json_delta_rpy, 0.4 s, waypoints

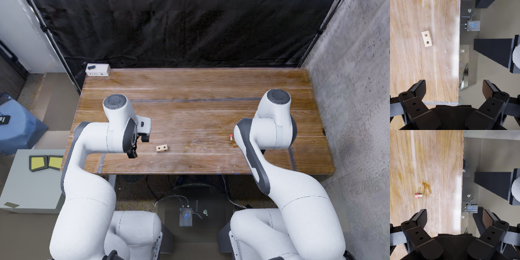R 330 -257 328, 1 -1 -100, -100 0 -1, 85. L 327 248 313, -1 2 -100, -100 1 1, 85. Camera -91 2 1246, 46 0 -89, -1 -100 0

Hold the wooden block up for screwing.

{"right": {"position": {"x": 24.0, "y": 4.4, "z": -33.2}, "rotation": {"roll": -0.2, "pitch": 2.7, "yaw": -7.0}, "grip": 0.93}, "left": {"position": {"x": 18.4, "y": -14.2, "z": -33.3}, "rotation": {"roll": 2.8, "pitch": 0.1, "yaw": 1.4}, "grip": 0.93}}
